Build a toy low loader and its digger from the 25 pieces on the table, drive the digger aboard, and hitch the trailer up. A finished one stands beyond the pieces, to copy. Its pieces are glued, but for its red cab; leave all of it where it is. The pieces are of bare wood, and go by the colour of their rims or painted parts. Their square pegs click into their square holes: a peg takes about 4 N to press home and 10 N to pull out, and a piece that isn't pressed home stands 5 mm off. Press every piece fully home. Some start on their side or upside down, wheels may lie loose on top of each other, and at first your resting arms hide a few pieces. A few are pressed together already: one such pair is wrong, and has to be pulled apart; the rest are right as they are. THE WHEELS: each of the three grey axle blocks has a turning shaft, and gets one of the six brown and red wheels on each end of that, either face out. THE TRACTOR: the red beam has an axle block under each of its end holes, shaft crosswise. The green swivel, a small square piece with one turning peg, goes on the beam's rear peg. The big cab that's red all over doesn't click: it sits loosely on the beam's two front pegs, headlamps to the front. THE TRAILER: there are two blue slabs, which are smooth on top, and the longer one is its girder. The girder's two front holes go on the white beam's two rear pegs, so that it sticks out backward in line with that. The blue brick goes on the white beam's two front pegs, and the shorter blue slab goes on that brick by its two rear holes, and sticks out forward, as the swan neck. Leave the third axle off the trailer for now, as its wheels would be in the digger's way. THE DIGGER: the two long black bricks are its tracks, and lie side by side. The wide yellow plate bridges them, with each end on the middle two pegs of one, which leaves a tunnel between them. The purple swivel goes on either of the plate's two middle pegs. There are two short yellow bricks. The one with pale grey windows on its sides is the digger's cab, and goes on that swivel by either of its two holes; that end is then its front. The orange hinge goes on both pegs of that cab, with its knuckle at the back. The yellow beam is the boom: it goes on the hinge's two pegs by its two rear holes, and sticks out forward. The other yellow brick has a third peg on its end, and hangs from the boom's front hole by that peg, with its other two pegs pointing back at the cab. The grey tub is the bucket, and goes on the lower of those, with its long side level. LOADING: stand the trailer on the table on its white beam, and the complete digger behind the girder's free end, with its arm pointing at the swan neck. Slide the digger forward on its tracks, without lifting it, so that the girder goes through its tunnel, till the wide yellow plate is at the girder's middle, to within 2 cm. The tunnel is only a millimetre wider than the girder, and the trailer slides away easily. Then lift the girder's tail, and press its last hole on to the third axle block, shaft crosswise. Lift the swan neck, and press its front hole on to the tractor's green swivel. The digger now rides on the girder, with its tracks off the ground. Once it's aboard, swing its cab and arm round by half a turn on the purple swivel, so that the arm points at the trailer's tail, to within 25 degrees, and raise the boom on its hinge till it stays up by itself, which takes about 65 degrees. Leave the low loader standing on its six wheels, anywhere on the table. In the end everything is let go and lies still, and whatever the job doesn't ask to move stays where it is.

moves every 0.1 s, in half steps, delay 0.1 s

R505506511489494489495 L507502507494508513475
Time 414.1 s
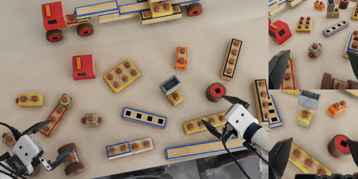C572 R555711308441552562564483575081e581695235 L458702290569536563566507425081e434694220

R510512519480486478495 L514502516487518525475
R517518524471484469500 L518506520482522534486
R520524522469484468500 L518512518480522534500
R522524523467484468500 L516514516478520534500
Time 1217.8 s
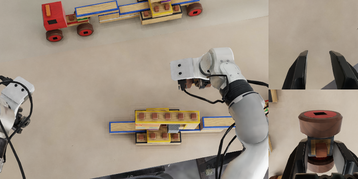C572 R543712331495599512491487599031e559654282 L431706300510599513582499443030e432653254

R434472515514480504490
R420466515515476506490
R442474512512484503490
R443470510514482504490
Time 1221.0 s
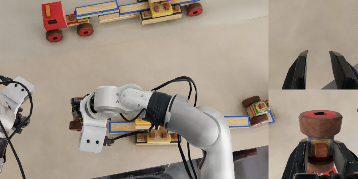C572 R469693297458590511409458499031e532645281 L431706300510599513582499443030e432653254

R504556446502474486490
R517562456500478484490
R526566463498482484490
R532570463498482482490
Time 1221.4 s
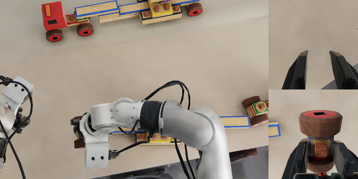C572 R472703289466594506407467486031e530646282 L431706300510599513582499443030e432653254

R534560470498486484490
R535550476496490485490
R536544480495494487490
R538542482495496487490
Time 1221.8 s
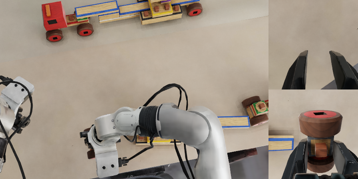C572 R478713284476597503405477480031e530649283 L431706300510599513582499443030e432653254

R540540480493496487490
R538538482493496487490
R526526487495496491490
R521522488497496494490
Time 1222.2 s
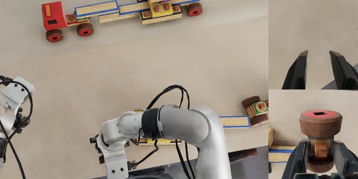C572 R484719282483599501404484478031e531650284 L431706300510599513582499443030e432653254

R522522486497498494490
R522522484495498493490
R517518488494498495490
R511512491
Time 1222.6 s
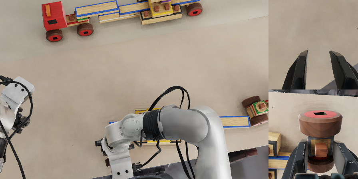C572 R487722281487599500404487477031e531651284 L431706300510599513582499443030e432653254

R509512491
R509512489496498498490e496500500
R511514491e496502500
R509512493
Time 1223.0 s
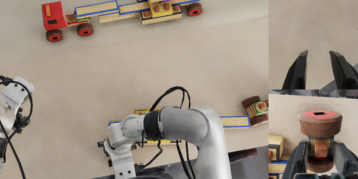C572 R489724281489599500404489476031e531652284 L431706300510599513582499443030e432653254

R503510490
R501510490
R501508492
R501506490
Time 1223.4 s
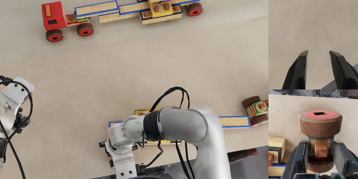C572 R489725281489599500403489476031e531652284 L431706300510599513582499443030e432653254

R501504492
R501504490
R501504490
R501504490
R501504492
R501502492
R499502494
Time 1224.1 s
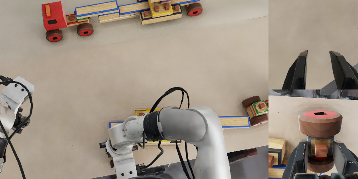C572 R490726281489599499403489476031e531653284 L431706300510599513582499443030e432653254

R499500494
R499500494
R501500494
R499500494
R499500494
R498500496
R498500496
R498500496
R498500496
R498500496
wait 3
R502500500
R502498500
R502498502500500500517
R502498502502500500517
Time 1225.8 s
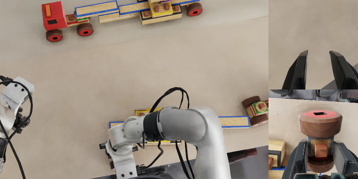C572 R489726280488599498404488476032e531653284 L431706300510599513582499443030e432653254

R502498504502502500514
R502498504
R502498504
hold
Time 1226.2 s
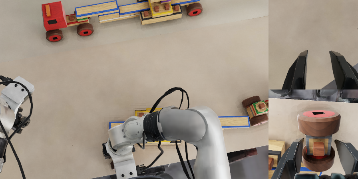C572 R490726280489599499404488476046e531652284 L431706300510599513582499443030e432653254

hold
R502490504
R502480504
R504452500
R506430497
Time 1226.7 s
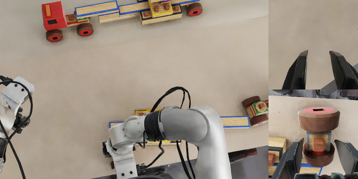C572 R490723281488599500404488476046e532650284 L431706300510599513582499443030e432653254

R505446494
R501478492
R501496494
hold
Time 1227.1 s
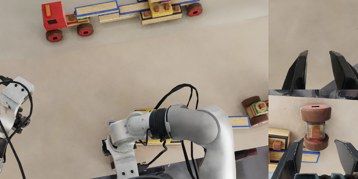C572 R490716281488599499404488476046e534646283 L431706300510599513582499443030e432653254

hold
hold
hold
R500454500500500500495
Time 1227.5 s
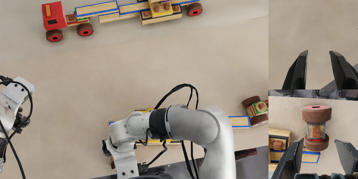C572 R490716280488599499404488476046e535645282 L431706300510599513582499443030e432653254

R500410502500502500495
R500420504500516498500
R501456506499530494500
R505484511501542492500
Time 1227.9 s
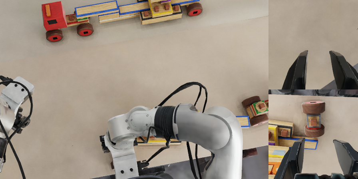C572 R490704281490599501402490483042e537639279 L431706300510599513582499443030e432653254

R506490515503546492500
R510498517505546493500
R510500519505546493500
R510502519505546491500
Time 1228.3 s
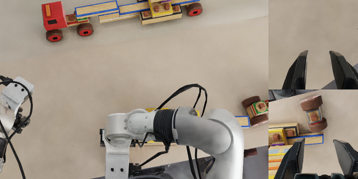C572 R491702284494600505401494509042e536637277 L431706300510599513582499443030e432653254

R510502519503546490500
R510502519503546490500
R510502521505548491500
R507500523507548491500
